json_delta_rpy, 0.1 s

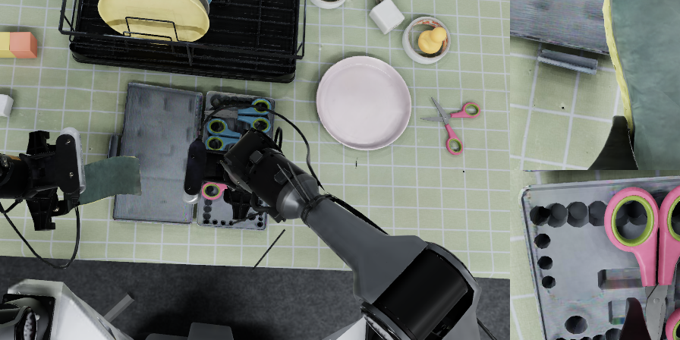R 256 -22 59, 0 0 -100, 100 -4 0, 46. L 218 244 92, 7 -36 -93, -98 -20 1, 53. Camera 144 17 864, 16 -7 -98, 8 -99 9

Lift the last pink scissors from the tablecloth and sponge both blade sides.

{"right": {"position": {"x": 7.1, "y": -27.5, "z": 1.5}, "rotation": {"roll": 0.5, "pitch": 0.3, "yaw": -3.3}, "grip": 0.47}, "left": {"grip": 0.13}}
